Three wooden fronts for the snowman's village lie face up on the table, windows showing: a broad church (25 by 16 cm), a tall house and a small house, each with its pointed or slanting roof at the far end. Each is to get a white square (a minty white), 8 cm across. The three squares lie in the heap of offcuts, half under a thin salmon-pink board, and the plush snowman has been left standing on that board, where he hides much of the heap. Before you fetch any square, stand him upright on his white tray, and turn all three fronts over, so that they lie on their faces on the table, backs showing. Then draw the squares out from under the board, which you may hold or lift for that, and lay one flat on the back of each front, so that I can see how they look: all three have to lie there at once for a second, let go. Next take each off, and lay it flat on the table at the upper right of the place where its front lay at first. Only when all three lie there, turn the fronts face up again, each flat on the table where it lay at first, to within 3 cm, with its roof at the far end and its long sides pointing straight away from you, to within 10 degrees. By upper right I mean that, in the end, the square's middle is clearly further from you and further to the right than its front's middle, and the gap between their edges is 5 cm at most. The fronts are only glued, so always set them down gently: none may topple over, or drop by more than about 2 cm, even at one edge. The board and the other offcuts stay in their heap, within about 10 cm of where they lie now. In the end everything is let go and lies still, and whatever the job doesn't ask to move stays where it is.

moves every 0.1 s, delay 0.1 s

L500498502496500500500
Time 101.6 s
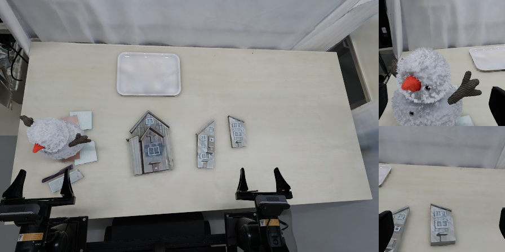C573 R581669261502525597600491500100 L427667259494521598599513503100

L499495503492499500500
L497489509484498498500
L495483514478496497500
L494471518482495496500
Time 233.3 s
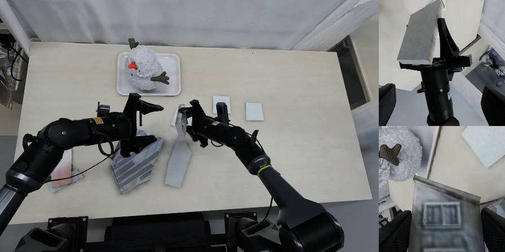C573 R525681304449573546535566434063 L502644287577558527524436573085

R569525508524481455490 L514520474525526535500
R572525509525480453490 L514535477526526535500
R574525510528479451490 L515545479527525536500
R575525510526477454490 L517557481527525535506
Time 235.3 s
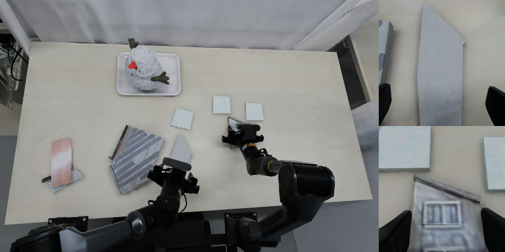C573 R582718307498568573600500503063 L518697261516587547595500469093

hold
hold
hold
hold
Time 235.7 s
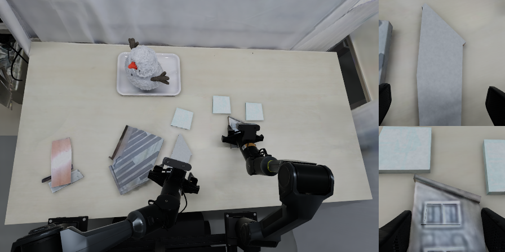C573 R582718308498567574600499504063 L518697261516587547595500469093

R500500500499500500514 L501506502
R500499500 L502512504
R500499500499500500519 L504525508
R500496502501501501509 L505534511
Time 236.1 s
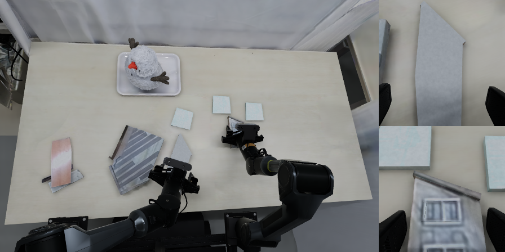C573 R582718307498568573600499504077 L519699262516587547595500469093

R500490500 L505537512
R501485498 L505534511
R500472493501500499500 L504527509
R500462490500499497500 L504522508
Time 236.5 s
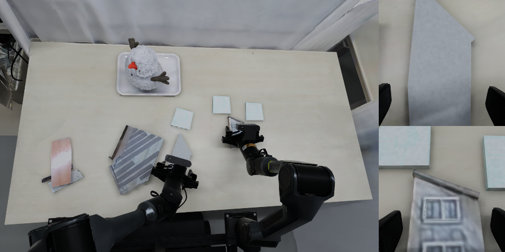C573 R583717307498569573600499504083 L520712265515587547595500469093

R498450491498496492500 L503515506
R497443493495494488500 L502510504
R495438496491492490500 L502504503501500499493
R494437500488493493500 L502501503501500499493
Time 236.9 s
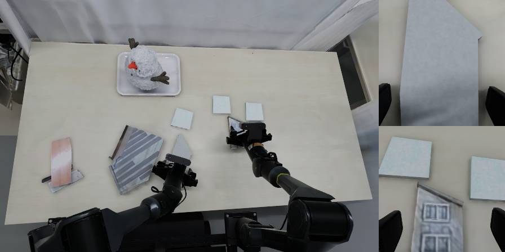C573 R583699304502572569599487510083 L521718267516587547595500468091

R495455499491495498500 L501499502
R493456498492491504500 L500499501501499500491
R491451498492488510500 L500499501500499500492
R490450500494488512500 L499499501500499500460
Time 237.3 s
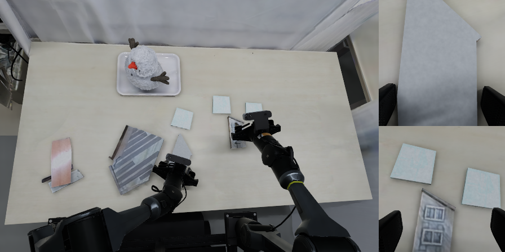C573 R583687305499580560597488519083 L521718267517587547595499468081

R491456500496489510500 L499499501501500501460
R494473498498493506500 L500499501500500501460
R495484497500497504500 L500499501500500500460
R497490498 L500499501500500500460
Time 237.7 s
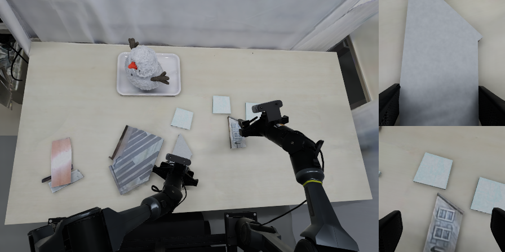C573 R581677305485583554595498530083 L521718267517587547595499468071

R498490500
R498490500
R498490500
R498492500
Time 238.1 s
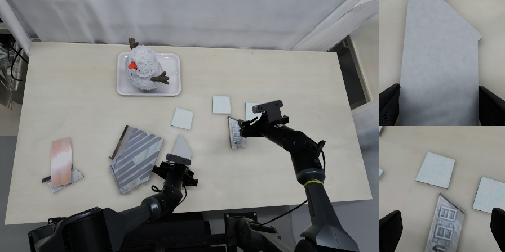C573 R580676305484583554595499530083 L521718267517587547595499468071

R499494501
R499497501
R499499500
hold
